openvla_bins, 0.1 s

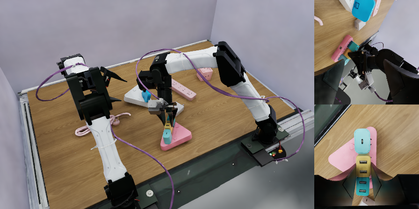R 44 80 990, 3 100 5, -95 1 31, 25. L -150 -59 1001, 72 12 69, 32 -93 -17, 78. Camera 837, 1 -70 -71

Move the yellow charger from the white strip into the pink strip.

131 131 133 131 130 124 38 128 128 128 128 128 128 244
